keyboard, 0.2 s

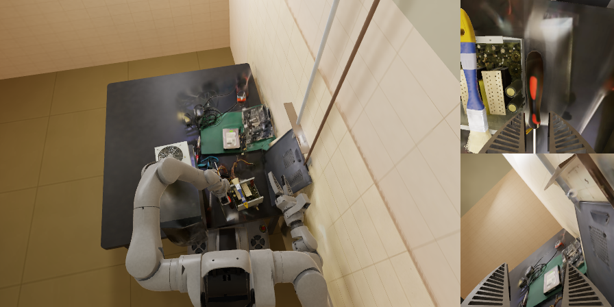R 199 1215 583, -25 11 96, 75 65 12, 78. L -57 1470 613, 13 96 24, -91 21 -35, 32. Camera 1537, -2 86 51, 100 2 0

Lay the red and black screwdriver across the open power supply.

R> x1 L> d1 f7 w2 z2
